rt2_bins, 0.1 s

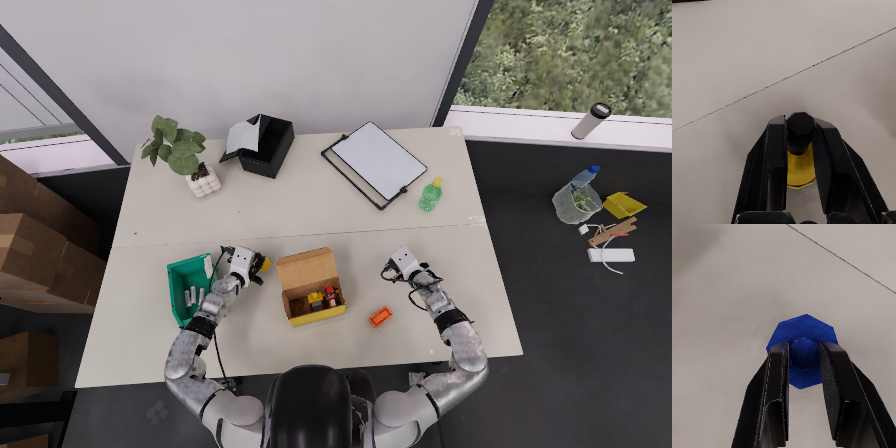R 388 -218 68, 65 27 -71, 55 -82 19, 17. L 409 179 79, 74 -38 -56, -46 -89 0, 15. Camera 69 -32 1002, 43 -1 -90, -2 -100 0

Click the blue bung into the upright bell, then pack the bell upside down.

0 127 130 131 125 114 132 255 129 126 135 128 128 124 255
